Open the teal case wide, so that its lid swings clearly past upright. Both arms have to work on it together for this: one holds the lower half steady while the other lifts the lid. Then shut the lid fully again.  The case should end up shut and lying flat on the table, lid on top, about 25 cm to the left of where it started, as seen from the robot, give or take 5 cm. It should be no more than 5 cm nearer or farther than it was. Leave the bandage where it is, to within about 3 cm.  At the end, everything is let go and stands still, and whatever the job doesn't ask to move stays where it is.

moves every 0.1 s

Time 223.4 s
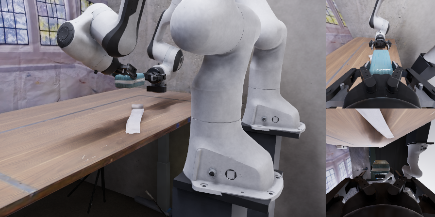C513 R476535545461499408592499461085e541439551 L465529518537543583592500460069e508414424

R496502489 L497492493
R497501492 L500497497
R498500493
R498500491
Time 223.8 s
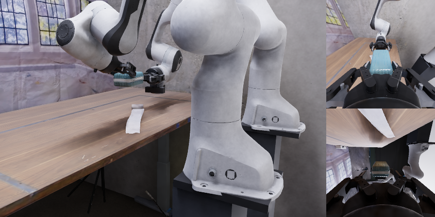C513 R474536541461499408592499461085e541438550 L464528517535542583592500461069e509413422

R498500492
R498501493
R498501493
R498501494
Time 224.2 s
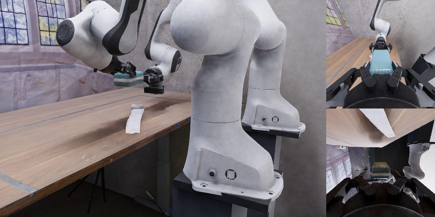C513 R473536539461499408592499461085e541438549 L464528517535542583592500461069e509413422

R499500496
hold
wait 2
R498502492
R495504485
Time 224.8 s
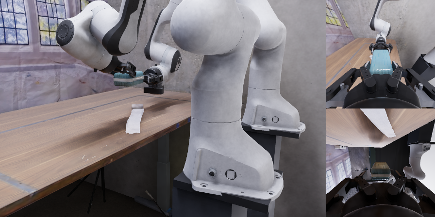C513 R472536537461499408592499461085e541438548 L464528517535542584592500461069e509413422

R494505484
R495503488
R496501493
R497500492
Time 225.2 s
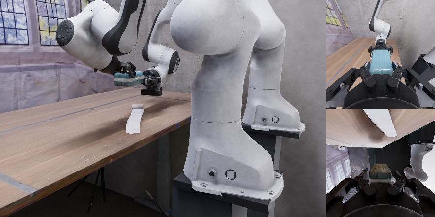C513 R470537532461500408592499461085e540437546 L464528517535542583592500461069e509413422

R497501491
R498501493
R498501494
R497500494
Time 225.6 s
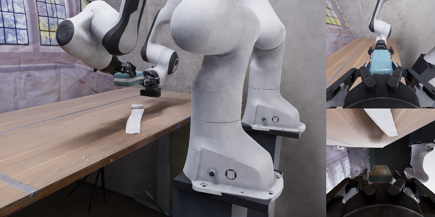C513 R469537529461500408592500461085e540437545 L464528517536542583592500461069e509413422

R497500494
R499500496501500500460
R500500498500500500460
R500500500500500500460
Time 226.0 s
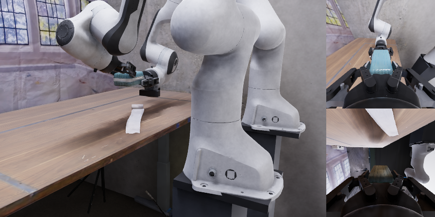C513 R469537528461500408592500461071e540437545 L464528517536542583592500461069e509413422

R500500500500500500460
R500500500500500500460
R500500500500500500460
R500500500500500500460 L500499500498500496490
